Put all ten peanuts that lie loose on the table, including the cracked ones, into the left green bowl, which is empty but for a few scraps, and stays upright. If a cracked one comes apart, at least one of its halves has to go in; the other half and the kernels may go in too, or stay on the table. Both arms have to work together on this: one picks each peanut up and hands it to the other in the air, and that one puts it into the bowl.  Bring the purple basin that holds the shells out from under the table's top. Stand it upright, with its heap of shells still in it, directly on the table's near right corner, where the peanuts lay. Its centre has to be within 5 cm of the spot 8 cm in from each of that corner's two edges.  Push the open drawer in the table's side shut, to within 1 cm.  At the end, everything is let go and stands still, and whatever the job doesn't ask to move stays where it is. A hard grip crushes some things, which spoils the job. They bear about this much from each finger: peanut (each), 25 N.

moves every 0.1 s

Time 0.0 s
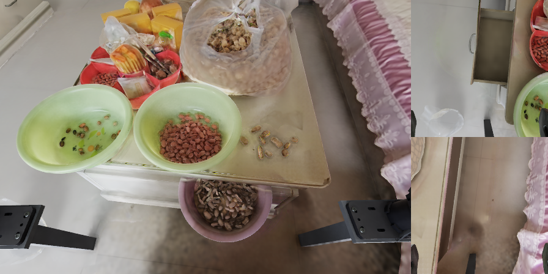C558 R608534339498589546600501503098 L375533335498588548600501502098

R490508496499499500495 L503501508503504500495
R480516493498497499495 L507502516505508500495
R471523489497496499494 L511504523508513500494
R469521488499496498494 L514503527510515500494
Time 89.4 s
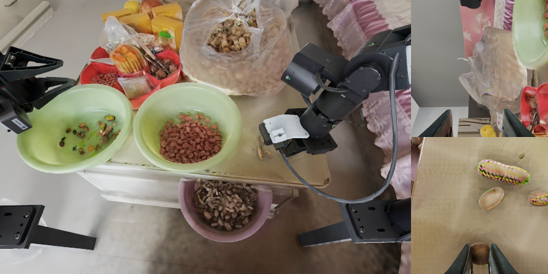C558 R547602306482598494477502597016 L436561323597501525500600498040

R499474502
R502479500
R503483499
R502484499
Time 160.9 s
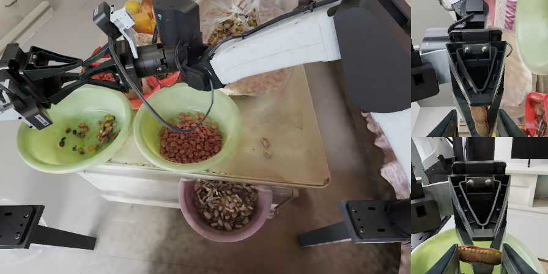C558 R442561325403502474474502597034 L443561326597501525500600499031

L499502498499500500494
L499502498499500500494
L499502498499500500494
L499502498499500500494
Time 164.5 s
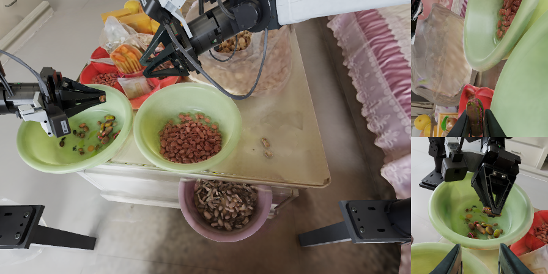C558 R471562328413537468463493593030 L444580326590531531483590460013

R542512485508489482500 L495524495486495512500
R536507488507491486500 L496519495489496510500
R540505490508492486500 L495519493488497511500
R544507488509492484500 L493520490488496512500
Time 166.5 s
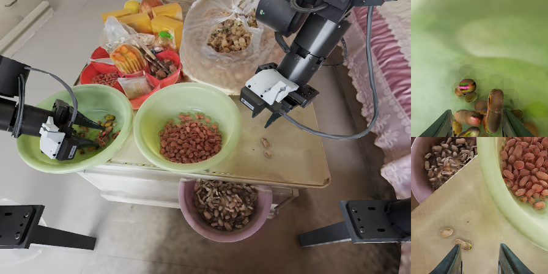C558 R527580312470593478432495573030 L437599314568571518458557429040

R532538486506493485500 L508483514508501488500
R525541489506494487500 L509479517509501486500
R518542492505495489500 L509478517510501485500
R513531495503496492500 L508484511507501488500
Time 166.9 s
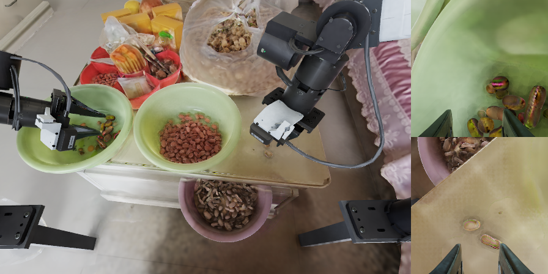C558 R537593308484597484427500569030 L439593320575561525465568436040

R507518498502497495500 L506482510508502487500
R504509499500498497500 L505483508508502486500
R504508496498498497500 L503483508508502486500
R506508493497498496500 L503488504505502489500
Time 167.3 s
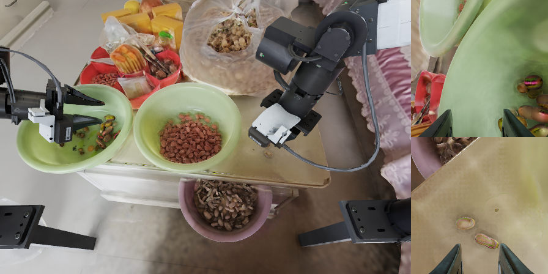C558 R536595309483598488427496568030 L440588323581551530472578444040

R507508492496498495500 L503488503504502490500
R508508491496498495500 L501490501503502491500
R508507491496498495500 L500492500503502492500
R507506492496499496500 L500494499503502492500
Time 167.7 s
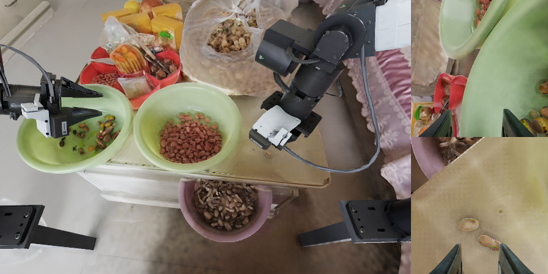C558 R537595308485598486426498567030 L441584325585543532477583450040

R505505494497499497500 L500494499502502493500
R503503497 L499494500502501493500
L499494500502501493500
L499497499501501494500
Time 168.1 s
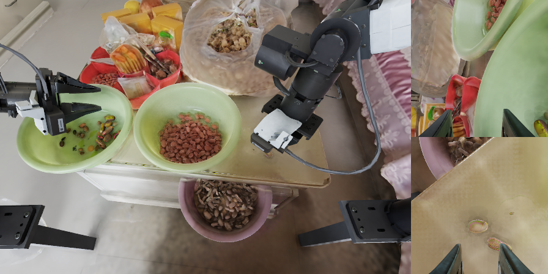C558 R538596307488598484425501567030 L441581326587537533480587454040

L499501497499501496500
L499503496498501497500
L498505496497500498500
L498505496497500498500
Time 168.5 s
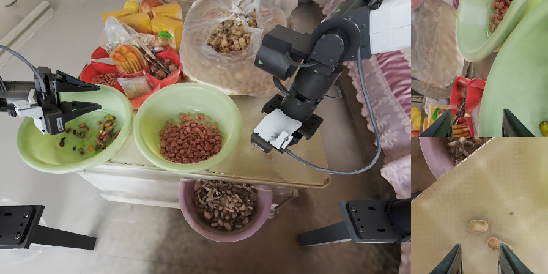C558 R538596307488598484425501567030 L441580326588535532481588455040

L498505496497500498500
L498505497497500498500
L499502498
hold
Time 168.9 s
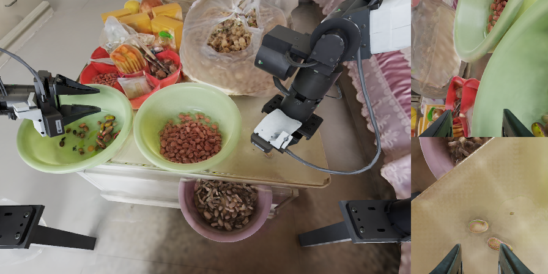C558 R538596307488598484425501567030 L441581326588535532483587453040

hold
hold
hold
hold
R498506498500503500500 L499495502503501498500
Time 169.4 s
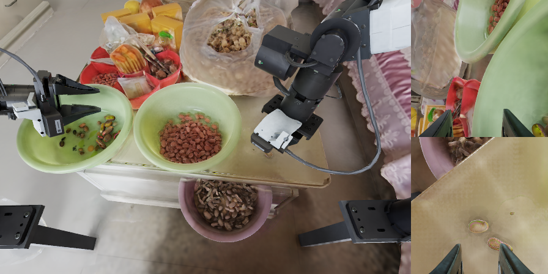C558 R538597307488598484425501567030 L441581325588534531483587453040

R497513496500506500500 L499489503507501496500
R496517496500506500500 L498480504512503493500
R494516499500504501500 L498473504515505490500
R493512502501503502500 L496467502519506489500
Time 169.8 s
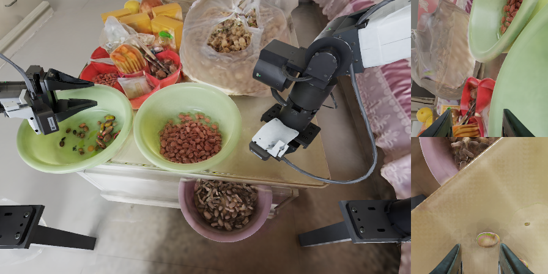C558 R539602305489598483427504569030 L440576327591525533489592462040

R492509503502502502500 L496466500520507489500
R493507502501502502500 L496467495521508491500
R493506501 L495467493522508492500
R495505501 L494469490523508493500
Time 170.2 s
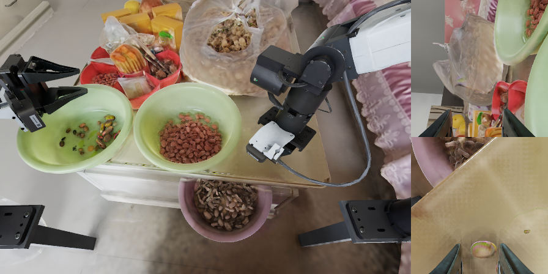C558 R538604305489598484428503569030 L437567326595510531496598481040

R496504500 L493470488523509494500
R496502501 L496478491517507496500
R496501501 L499486495511504498500
R496500501501501501495 L501494497505502499500
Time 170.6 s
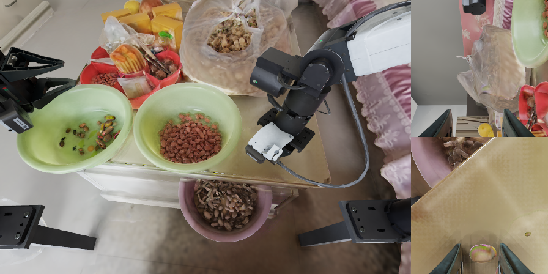C558 R538605305488598484428503569029 L436561324597501525500600498040

R497500500501501501495 L500498500
R497499500501501501494
R498499501500501501494 L500501502
R498499501500501501494 L500501502
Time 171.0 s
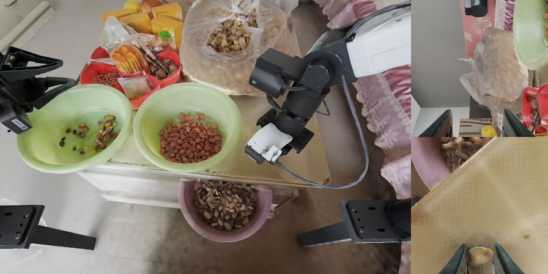C558 R537605305488598484428502570020 L436561323597500524500600499040

R498499501500501501495 L500501502
R498499501 L500501502
R499499501
hold
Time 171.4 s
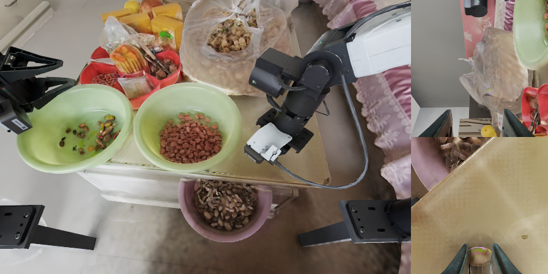C558 R537605305487598485429502570019 L436561323597500524500600499040

hold
R500492500
R500485501
R501478501
